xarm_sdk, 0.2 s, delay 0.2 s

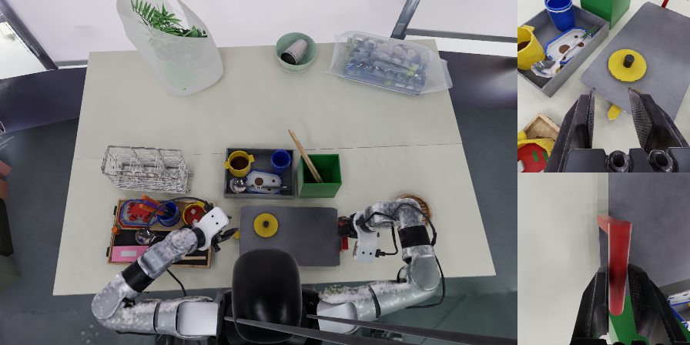R 207 -216 76, 2 34 -94, 5 94 34, 15. L 227 78 118, 42 -67 -61, -85 -53 0, 30. Camera -26 20 1103, 37 -1 -93, -3 -100 0
right.set_servo_cartesian([206.7, -216.2, 76.0, 159.9, 0.0, 176.9])
right.set_gripper_position(156)
left.set_servo_cartesian([226.5, 77.5, 117.8, 179.5, -52.2, -57.4])
left.set_gripper_position(312)

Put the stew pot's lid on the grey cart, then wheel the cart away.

right.set_servo_cartesian([207.1, -217.4, 75.0, 160.6, 0.1, 177.5])
right.set_gripper_position(414)
left.set_servo_cartesian([226.6, 77.4, 117.9, 179.5, -52.2, -57.4])
left.set_gripper_position(308)
